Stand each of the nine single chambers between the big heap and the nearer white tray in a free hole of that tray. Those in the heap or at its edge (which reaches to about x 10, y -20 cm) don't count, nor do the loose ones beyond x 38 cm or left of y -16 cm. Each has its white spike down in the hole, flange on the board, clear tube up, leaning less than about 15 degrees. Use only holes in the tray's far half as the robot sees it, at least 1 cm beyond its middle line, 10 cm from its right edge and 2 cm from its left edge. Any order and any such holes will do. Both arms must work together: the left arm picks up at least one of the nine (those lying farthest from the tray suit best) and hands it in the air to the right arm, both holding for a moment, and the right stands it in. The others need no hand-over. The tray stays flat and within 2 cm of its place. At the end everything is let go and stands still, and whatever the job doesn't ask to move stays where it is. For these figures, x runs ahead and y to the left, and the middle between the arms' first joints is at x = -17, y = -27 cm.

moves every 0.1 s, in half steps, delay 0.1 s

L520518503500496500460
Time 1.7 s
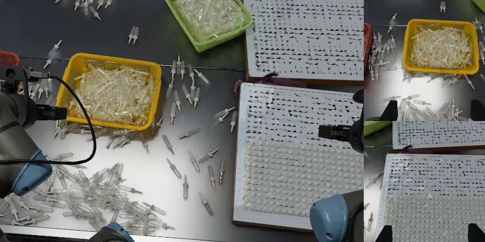C564 R593712350503589546600501492088 L415713364505588548600499492087

L541538507500492500460
L577570513500486500460
L595586516500482500460
L611600519500478500471
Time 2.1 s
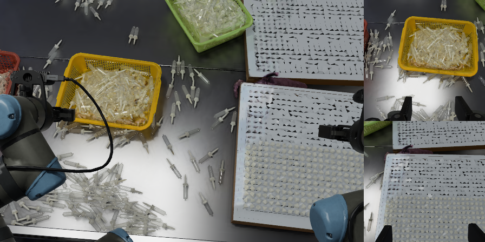C564 R593712350503589546600501492088 L424721366502588548600499498049

L609600519498478500483
L611602519498478500500
L611600519498478500500
L611602519500478500500
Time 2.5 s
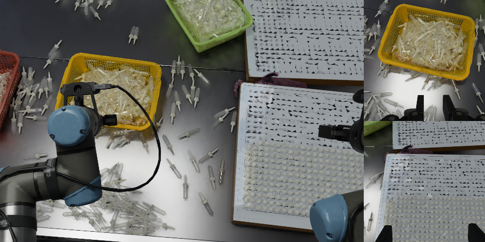C564 R593712350503589546600501492088 L444739369495588547599500511026

L609600519500478500500
L609600517500480500500
L609602519498478500500
L607606517498478500500
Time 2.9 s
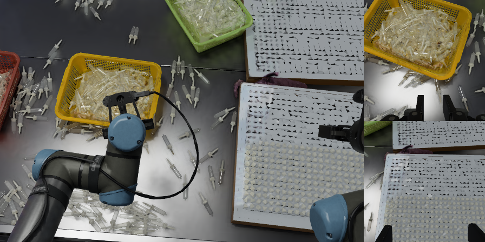C564 R593712350503589546600501492088 L463757373489588546597500525026

L603608518498478500500
L593614516500480500500
L585620515500480500500
L563618510500484500500
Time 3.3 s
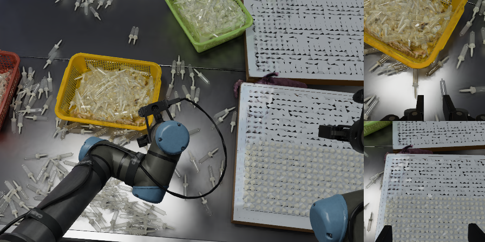C564 R593712350503589546600501492088 L481777376482588543593500538026

L547612509500488500500
L522584505
L510564501
L502530498
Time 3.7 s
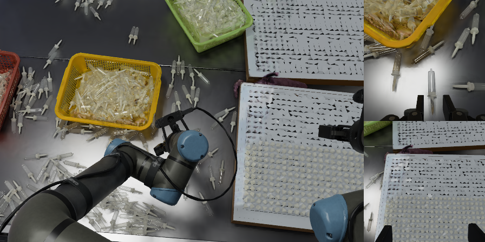C564 R593712350503589546600501492088 L489795377480588542590500544026

L500514500
L500502500
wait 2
L502516500
L504530498
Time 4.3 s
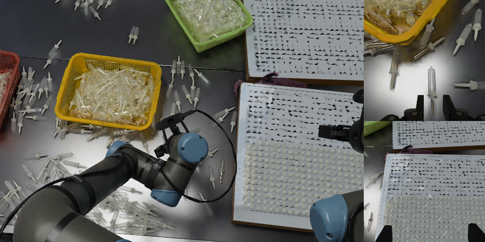C564 R593712350503589546600501492088 L489798377480588542590500544026

L504550498
L504558498
L502560498
L502554498
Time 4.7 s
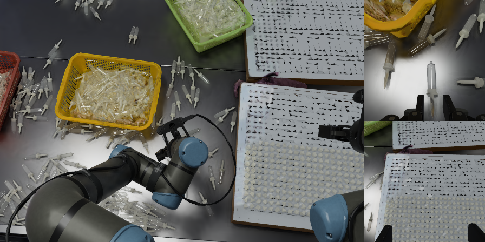C564 R593712350503589546600501492088 L490806377480588542590500544026

L500540498
L500532500
L500518500500500500473
L500510500500500500473
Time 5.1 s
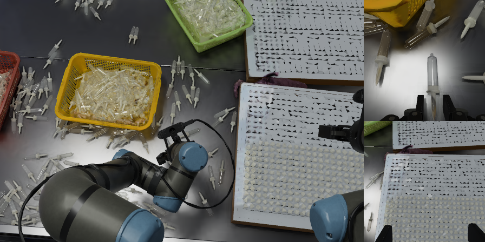C564 R593712350503589546600501492088 L490813377480588542590500544025

L500502498500500500475
L500502498500500500490
L500502498500500500495
L500502498500500500495
